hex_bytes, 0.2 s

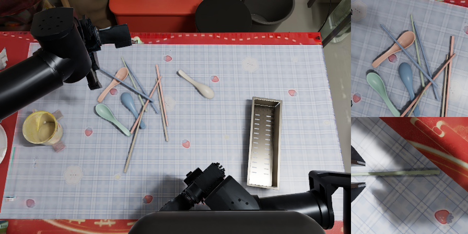R 65 856 39, 0 100 0, -65 0 76, 24. L -235 741 361, 0 100 0, 26 0 -97, 107. Camera 908, 0 96 29, 100 0 0

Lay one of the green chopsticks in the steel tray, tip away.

8088038077FD80A7F2C76800800800800800800000
